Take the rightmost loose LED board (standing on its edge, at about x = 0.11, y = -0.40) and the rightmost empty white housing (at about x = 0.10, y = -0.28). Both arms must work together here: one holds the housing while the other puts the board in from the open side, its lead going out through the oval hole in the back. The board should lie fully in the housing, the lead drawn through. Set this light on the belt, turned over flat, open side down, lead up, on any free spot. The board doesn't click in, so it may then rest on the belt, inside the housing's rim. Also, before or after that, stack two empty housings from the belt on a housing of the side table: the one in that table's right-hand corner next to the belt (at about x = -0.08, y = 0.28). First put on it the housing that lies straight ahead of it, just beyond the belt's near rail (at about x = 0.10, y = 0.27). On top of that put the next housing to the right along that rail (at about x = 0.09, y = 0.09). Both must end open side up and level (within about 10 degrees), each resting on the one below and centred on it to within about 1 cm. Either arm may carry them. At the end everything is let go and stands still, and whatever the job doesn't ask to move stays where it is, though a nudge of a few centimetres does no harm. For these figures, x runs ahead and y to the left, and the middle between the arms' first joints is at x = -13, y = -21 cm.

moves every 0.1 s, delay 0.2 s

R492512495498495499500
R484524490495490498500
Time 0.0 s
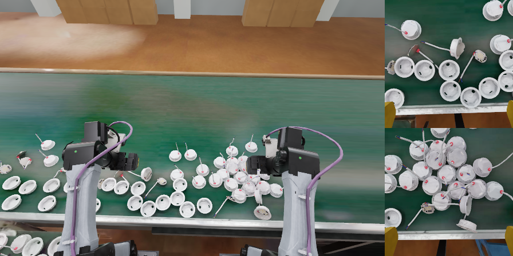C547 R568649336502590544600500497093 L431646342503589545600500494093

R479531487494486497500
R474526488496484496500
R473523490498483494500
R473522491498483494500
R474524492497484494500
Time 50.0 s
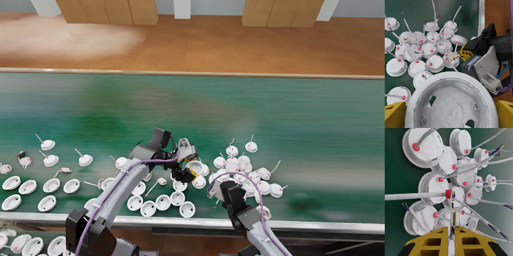C547 R548690334514564575533425557001 L503654341584554505514487402073

R486435514525480506500
R482430514527479507500
R479423514529479507500
R476415513531478508500
R477427510526482507500
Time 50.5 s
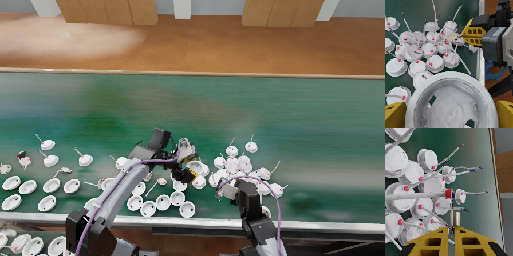C547 R550675338501547588528415545001 L503654341584554505514487402073

R477423509528482507500
R475420507529481507500
R479429505526484506500
R478422504528484506500
R475418502530483506500
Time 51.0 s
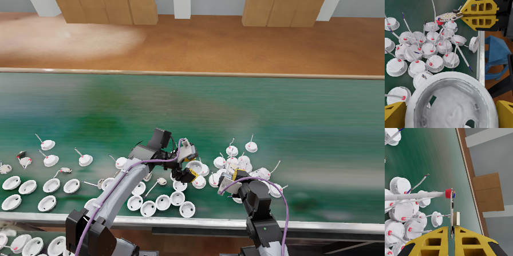C547 R546659342487527595528409529001 L503654341584554505514487402073

R479427500526485505500
R477422500528484505500
R474421499530484505500
R476431497526486505500
R473426495528485506500
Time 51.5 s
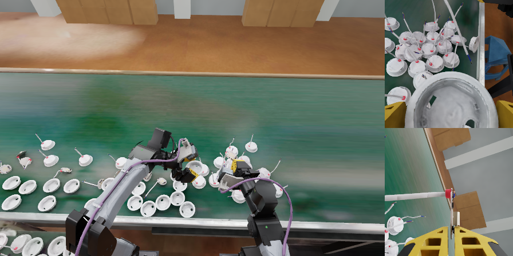C547 R541644345475505597529405513001 L503654341584554505514487402073

R465427491530483506500
R468435490526485506500
R464437487527484506500
R468449485526486507500
R469458483525487507500
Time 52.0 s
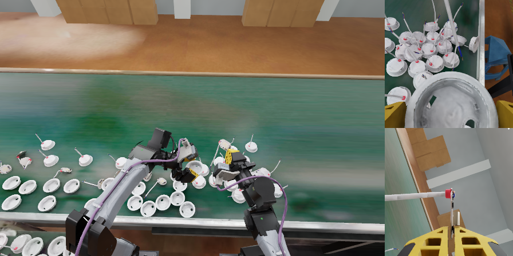C547 R533633349465487593530405498001 L503654341584554505514487402073

R475469483523489506500
R480477484519491505500
R484478485517492505500
R489476486514494504500
R491479486513494504500
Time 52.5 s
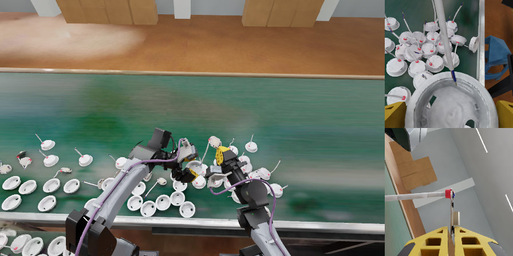C547 R524629347456470585535407485001 L503654341584554505514487402073

R491483487512495503500
R490489488511494503500
R489491488511494503500
R491488488510495502500
R492484487509495502500
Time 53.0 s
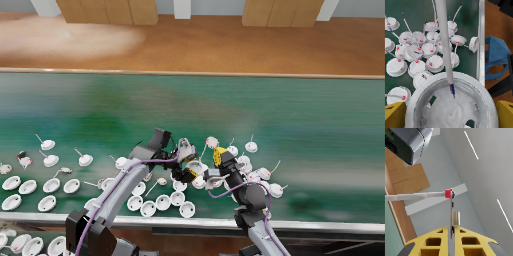C547 R523629347455464582537409480001 L503654341584554505514487402073

R494481488509495502500
R494483489508496502500
R494485490507496502500
R494487491505496501500
R494488491505496501500
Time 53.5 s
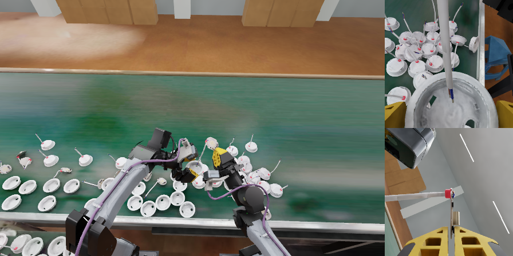C547 R522628346455460580538410477001 L503654341584554505514487402073

R494489492505496501500
R494489492505496501500
R494489492505496501500
R494489492504496501500
R494489492504496501500
R494490492504496501500
R495490492504496501500
R495490493504496501500
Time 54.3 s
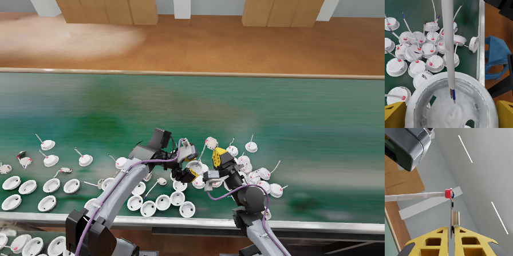C547 R522628346455459579538411476001 L503654341584554505514487402073

R495490493504496501500
R495491493504496501500
R495491493503496501500
R495492493503496500500
R495492494503496500500
R495492494503496500500
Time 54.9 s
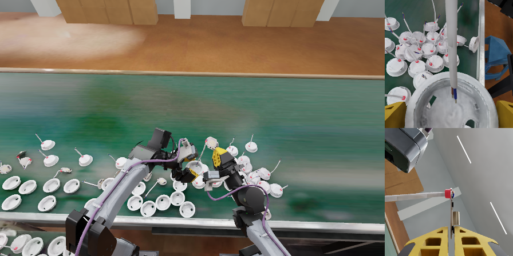C547 R522627345455458579538411475001 L503654341584554505514487402073

R494492494503496500500
R494492494503496500500
R495492494503496500500
R495492494503496500500
R494492494503496500500
R492494491502496500500
R491496489502495500500
R491497488502495500500
R493499489501496500500
R493499490501496500500
R493498491501496500500
R494499493501497500500
R495499493501497500500
